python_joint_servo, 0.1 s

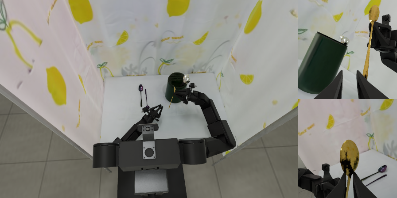R joints -22 44 17 -91 -89 50 38, 419 -191 277, 29 96 4, 92 -27 -28, 10. L joints 11 -8 -44 89 40 -15 14, 388 -97 155, 59 -72 36, -79 -44 42, 21. Camera -198 -1 1287, 50 -1 -87, -5 -100 -2
right.servo_j([-0.378, 0.766, 0.299, -1.588, -1.558, 0.879, 0.655])
right.gripper.move(0.010)
left.servo_j([0.189, -0.144, -0.771, 1.561, 0.695, -0.262, 0.253])
left.gripper.move(0.021)

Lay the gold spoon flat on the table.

right.servo_j([-0.486, 0.722, 0.473, -1.379, -1.727, 1.080, 0.779])
right.gripper.move(0.000)
left.servo_j([0.212, -0.124, -0.797, 1.507, 0.678, -0.331, 0.336])
left.gripper.move(0.026)
